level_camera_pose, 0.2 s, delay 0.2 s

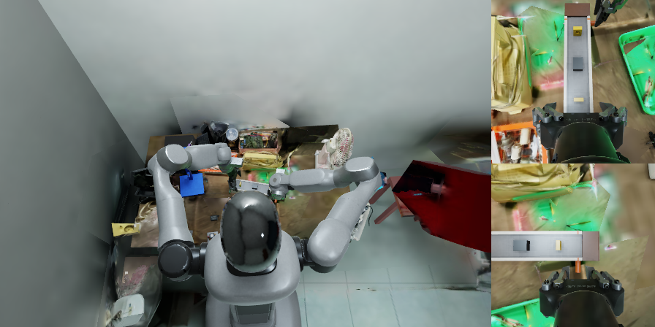R 127 1445 605, 3 98 18, 98 1 -19, 33. L -67 1442 692, 26 96 -5, -19 0 -98, 92. Camera 1502, -2 87 49, 100 2 0
R532861401503598518598501481033 L483860423526596495481500402092

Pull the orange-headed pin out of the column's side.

R532865401503598517598500481032 L483865423526596495481500402092
